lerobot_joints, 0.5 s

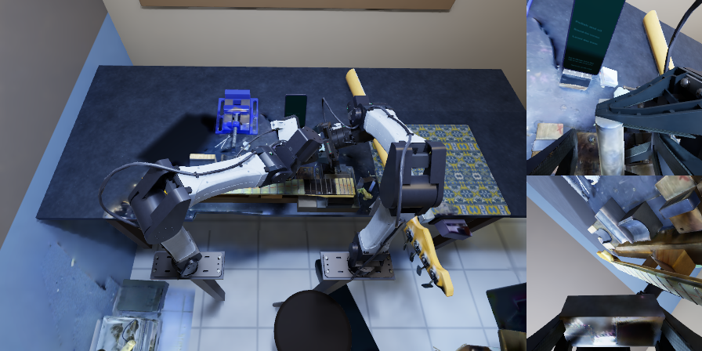R joints 1 99 71 -60 -63 45, 307 -93 176, 0 89 -46, -68 -34 -65, 62. L joints -57 91 65 -15 -27 -58, 302 -81 194, 75 -33 -58, -1 -87 49, 59. Camera -178 38 873, 49 -1 -87, 0 -100 1
{"right_j1.pos": 1.1, "right_j2.pos": 98.9, "right_j3.pos": 71.2, "right_j4.pos": -60.4, "right_j5.pos": -62.9, "right_j6.pos": 44.9, "right_grip.pos": 63, "left_j1.pos": -57.4, "left_j2.pos": 90.9, "left_j3.pos": 65.4, "left_j4.pos": -15.1, "left_j5.pos": -26.6, "left_j6.pos": -57.8, "left_grip.pos": 61}

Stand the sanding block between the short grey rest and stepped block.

{"right_j1.pos": 1.1, "right_j2.pos": 99.0, "right_j3.pos": 71.3, "right_j4.pos": -60.4, "right_j5.pos": -62.7, "right_j6.pos": 44.8, "right_grip.pos": 44, "left_j1.pos": -57.4, "left_j2.pos": 91.2, "left_j3.pos": 64.6, "left_j4.pos": -14.3, "left_j5.pos": -26.2, "left_j6.pos": -57.6, "left_grip.pos": 0}
